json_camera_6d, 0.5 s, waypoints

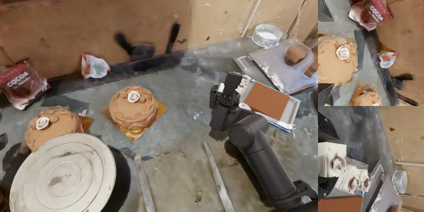R 289 -66 830, 32 -40 86, 93 30 -21, 68. L -464 69 550, 18 -31 93, 98 17 -13, 108. Camera 709, 0 -57 -82
{"right": {"position": [0.289, -0.066, 0.830], "rotation": [0.177, -0.865, -0.470, 0.930, 0.304, -0.209], "gripper": 0.068}, "left": {"position": [-0.464, 0.069, 0.550], "rotation": [0.114, -0.935, -0.337, 0.977, 0.167, -0.134], "gripper": 0.108}}

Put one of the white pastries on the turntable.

{"right": {"position": [0.288, -0.066, 0.832], "rotation": [0.177, -0.862, -0.475, 0.930, 0.305, -0.207], "gripper": 0.060}, "left": {"position": [-0.464, 0.069, 0.550], "rotation": [0.114, -0.935, -0.337, 0.977, 0.167, -0.134], "gripper": 0.108}}
